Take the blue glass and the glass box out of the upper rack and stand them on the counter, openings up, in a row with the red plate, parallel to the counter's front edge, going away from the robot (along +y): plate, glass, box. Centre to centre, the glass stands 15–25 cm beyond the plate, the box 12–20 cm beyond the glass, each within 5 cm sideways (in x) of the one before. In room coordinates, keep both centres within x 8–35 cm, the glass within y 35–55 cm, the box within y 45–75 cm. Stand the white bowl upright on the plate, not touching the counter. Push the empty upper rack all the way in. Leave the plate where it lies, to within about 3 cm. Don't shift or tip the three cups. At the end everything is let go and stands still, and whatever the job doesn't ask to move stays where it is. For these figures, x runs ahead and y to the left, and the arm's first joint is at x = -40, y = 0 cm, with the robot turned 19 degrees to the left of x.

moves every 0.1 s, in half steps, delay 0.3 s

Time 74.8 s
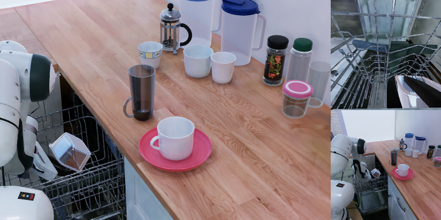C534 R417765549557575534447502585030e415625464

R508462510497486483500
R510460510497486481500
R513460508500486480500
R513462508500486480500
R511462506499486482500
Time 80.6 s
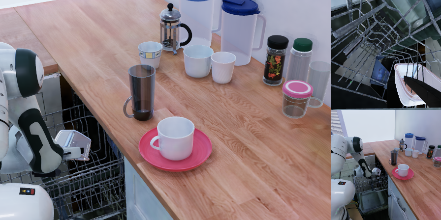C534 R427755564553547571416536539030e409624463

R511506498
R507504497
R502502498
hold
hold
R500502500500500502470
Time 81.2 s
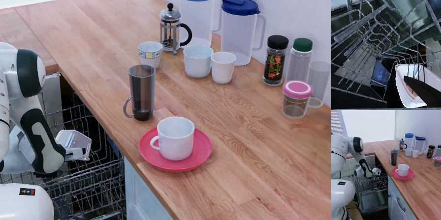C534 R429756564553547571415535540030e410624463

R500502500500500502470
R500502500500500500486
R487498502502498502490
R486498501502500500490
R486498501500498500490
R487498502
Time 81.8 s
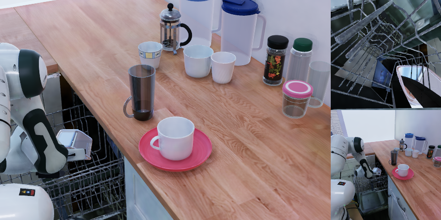C534 R431756563553547570416535540011e411625464

R490498500
R490498500
R490498500
R490498500
R490498500
R490498500
R490498500
R489486494507512507490
R490472490512526514490
R488460486517538521490
R493448482518546524490
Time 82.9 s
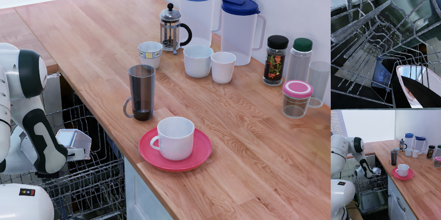C534 R430756564553547570415535541011e411625464

R497434481518548524490
R504424478518548524490
R506412477518546522490
R504398476518544522490
R503390474518542522490
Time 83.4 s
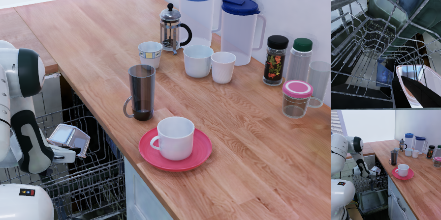C534 R427753562561548563422520560012e410622463

R505388470517542519490
R494402452512536514490
R479418437506528509490
R459430424501518504490
R448434416498512500490
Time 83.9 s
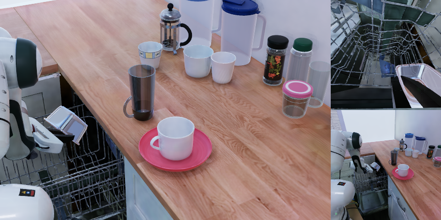C534 R422738562567550554436503577012e410614459

R455418423490504490490
R467400433483496483490
R490366452467484468490
R509340463457474456490
R522334469450468450490
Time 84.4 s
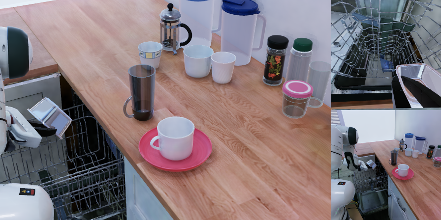C534 R409726555568551552439501579012e408605453

R526340470448466450490
R532358471444462447490
R536374472441458445490
R541392475441456445490
R542404481442454447490
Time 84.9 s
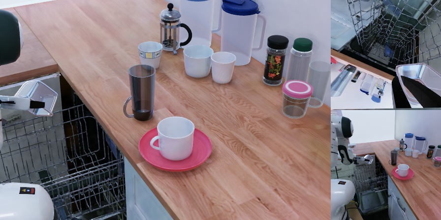C534 R405700555569545556428538558012e408592443

R543412487442452447490
R546412494444450447490
R545410496444448447490
R545410496444448449490
R545410498446446448490
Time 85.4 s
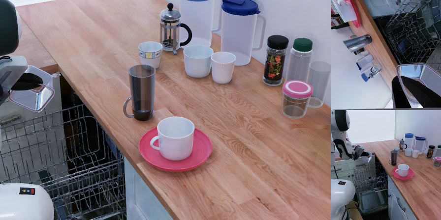C534 R407681555567542561438577514012e412583432

R547412498446446448490
R553426501449448446490
R558438504451448445490
R567460512454448441490
R574476517456448439490
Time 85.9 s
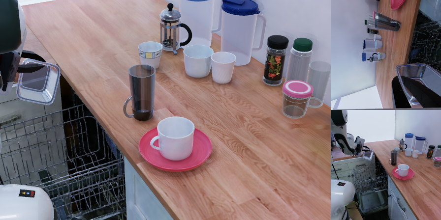C534 R411666558558544568471590467012e417577423

R583494525458448438490
R588506530461448436490
R589512534463446436490
R590518541463448436490
R589520548463448436490
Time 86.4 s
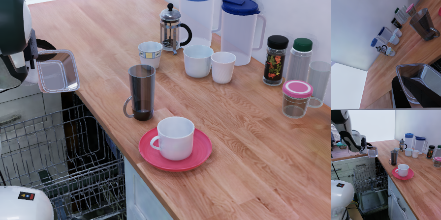C534 R420660563550544575522577440012e421576420

R587520556463446434490
R584520562463446434490
R586520564463446434490
R582518563465446435490e407556587
R577514569464442427490e410566596
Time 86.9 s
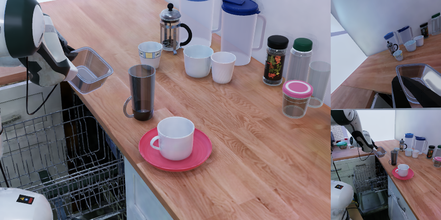C534 R434664569540544580569543442012e425577424

R566522565468446431490e424568594
R560534562474458441490e446570588
R540556550486476463490
R522578534493490482490
R515560521497496493490e487538540
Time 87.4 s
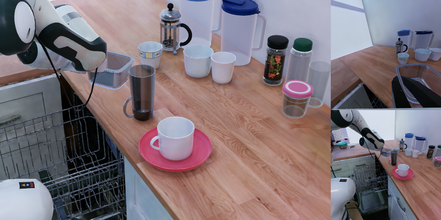C534 R446671575530548582592506462012e419584434

R520526516e490524525
R522494516
R518476515507502497490
R518472511506502499490
R519476507
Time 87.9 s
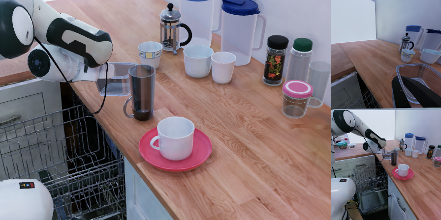C534 R447684578529551581595494470012e415592443

R517480505
R512488502
R506494501
hold
hold
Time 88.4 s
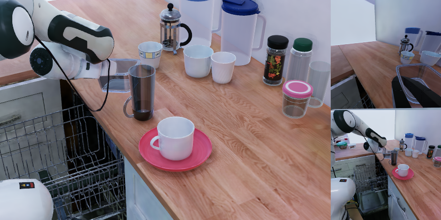C534 R449682580529549582595494470012e415592444

hold
hold
hold
hold
hold
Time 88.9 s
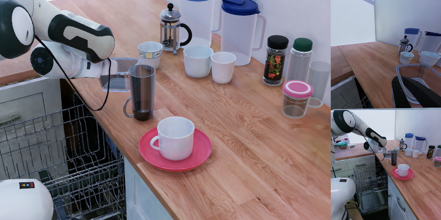C534 R449681580529548582595494470012e415592444

R503502496502500502490
R503504494503500507490
R503506494504500511490
R501508492504500513490
R504504491504502513490
R506500489505502515490
R504502489504500511490e545484486
R502508488503500509490e543486487
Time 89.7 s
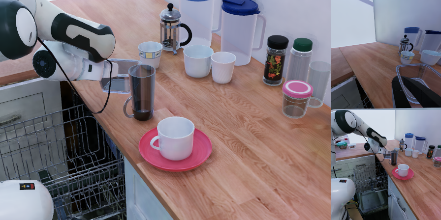C534 R450683580528548583595498469012e416592444

R502506486
R502508486
R498510487
R496512487
R500500500500500500490
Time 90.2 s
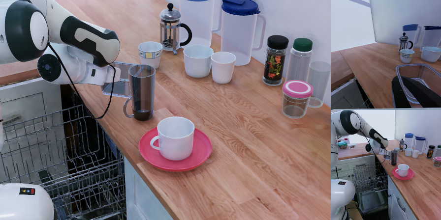C534 R451685581526547584595505469012e421592444

R500500500
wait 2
R502500500500500500522
R502500500500500500522
R500502498498500500516
R501504494
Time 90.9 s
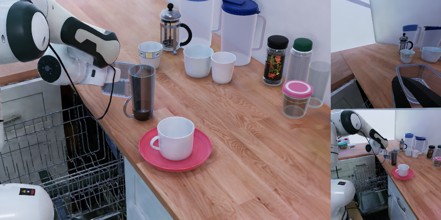C534 R451685581526546585595505469014e422592444

R501506494
R499506496
R499506496
R499506496
R499506496
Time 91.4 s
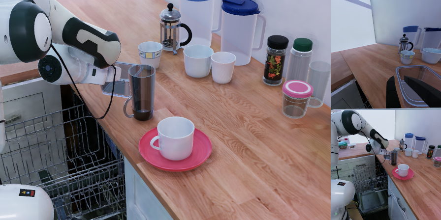C534 R451684582526546585595504469032e423592444

R499506496
R501504496
hold
hold
R498468489
